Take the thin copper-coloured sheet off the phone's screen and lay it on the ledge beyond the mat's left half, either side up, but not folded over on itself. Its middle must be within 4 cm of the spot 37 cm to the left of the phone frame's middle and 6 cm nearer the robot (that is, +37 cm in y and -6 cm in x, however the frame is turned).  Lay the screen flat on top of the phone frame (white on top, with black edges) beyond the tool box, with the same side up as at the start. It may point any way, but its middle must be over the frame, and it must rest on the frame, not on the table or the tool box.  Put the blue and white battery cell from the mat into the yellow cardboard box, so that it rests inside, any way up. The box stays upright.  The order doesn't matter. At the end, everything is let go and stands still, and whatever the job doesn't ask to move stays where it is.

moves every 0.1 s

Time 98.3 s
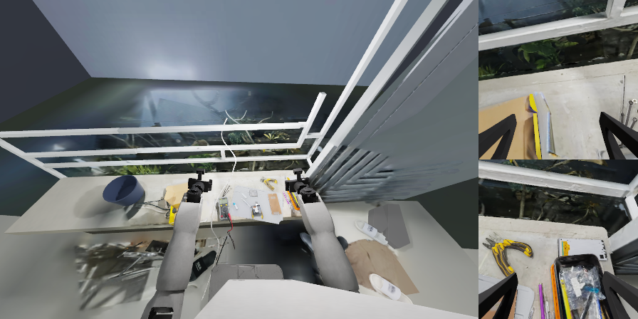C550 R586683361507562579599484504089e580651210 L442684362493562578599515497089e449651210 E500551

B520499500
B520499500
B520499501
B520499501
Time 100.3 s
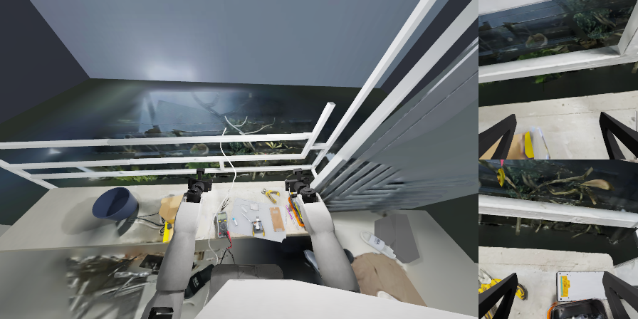C551 R585684361507562578599484503089e579651210 L441685362493562578599515497089e447651211 E500551

B520499500
B520499501
B520499501
B515499500
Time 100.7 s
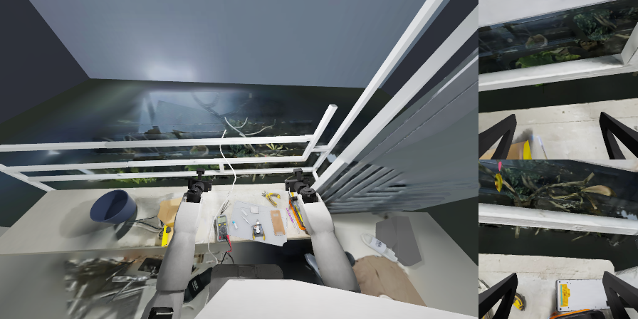C551 R588686361507562579599484504089e583653209 L444687360492562578599515498089e452653208 E500551

B510499500
B505499500
hold
hold
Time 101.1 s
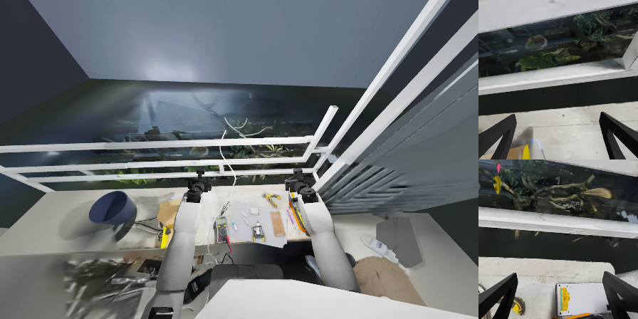C551 R585686360507562578599484503089e579653208 L441687361493562578599515497089e447653209 E500551

hold
R496506486496500501484
R492512473493500502484
R491515466492500503492
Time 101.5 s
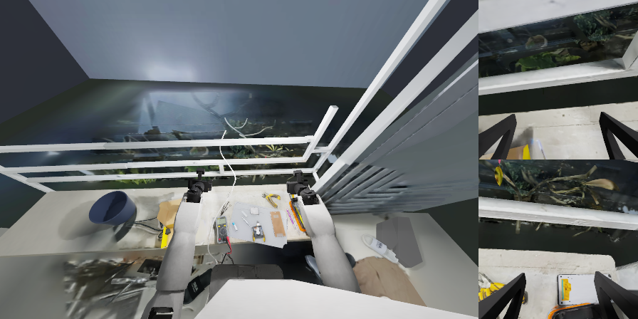C551 R584688354507566575599485504072e579653205 L441687361493562578599515497089e447653209 E500551

R489518464491501503486
R488517464491500503485
R488515466491500503492
R490516466491500503484
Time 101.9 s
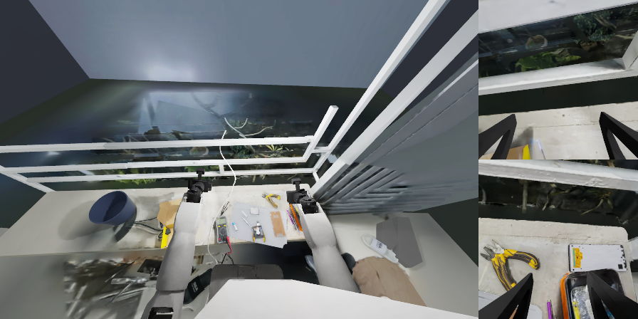C551 R581694341505575566599489505053e577652197 L441687361493562578599515497089e447653209 E500551

R489516465491500503484
R488516466491500503491
R488518466491500503493
R488520467492500503493
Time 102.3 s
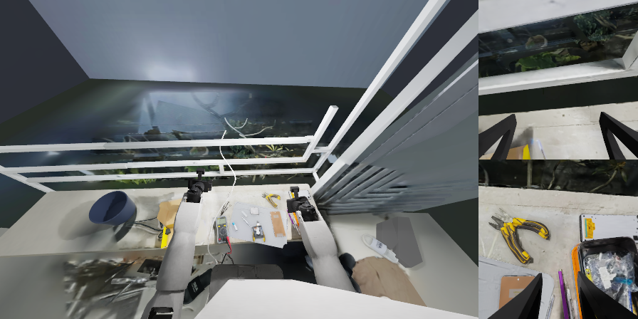C551 R577700329503582557600493505034e576651189 L441687361493562578599515497089e447653209 E500551

R489520468492500503500
R489522468492500503495
R492523469491500502495e553490490
R501522470492500500500e546491492
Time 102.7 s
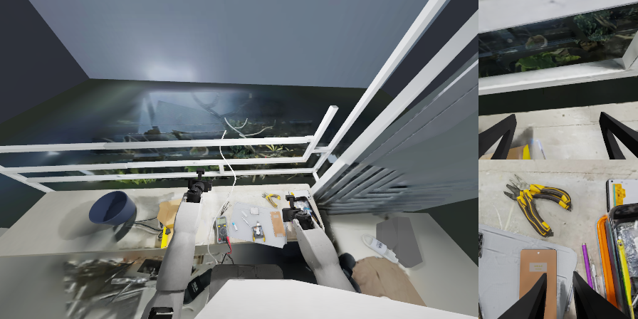C551 R569708317497587549600500506027e583649184 L441687361493562578599515497089e447653209 E500551

R505517478494500499500e528493494
R502514482495500499495
R495513484496500501495
R495511486497499501500
